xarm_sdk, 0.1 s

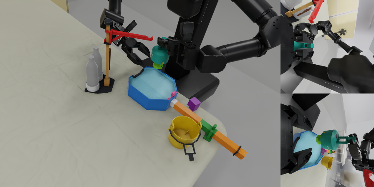R 277 78 163, -38 83 -42, 91 42 1, 75. L 251 135 324, -37 -89 -27, -92 38 0, 20. Camera 989 687 865, -52 -46 -72, -75 65 13
right.set_servo_cartesian([277.4, 77.7, 162.9, 178.3, -65.1, 116.4])
right.set_gripper_position(772)
left.set_servo_cartesian([251.3, 134.5, 324.0, -179.2, -74.6, -113.3])
left.set_gripper_position(205)

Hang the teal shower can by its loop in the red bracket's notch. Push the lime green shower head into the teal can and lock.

right.set_servo_cartesian([281.8, 69.5, 163.0, 178.2, -64.9, 116.2])
right.set_gripper_position(775)
left.set_servo_cartesian([251.3, 134.5, 324.0, -179.1, -74.6, -113.4])
left.set_gripper_position(0)
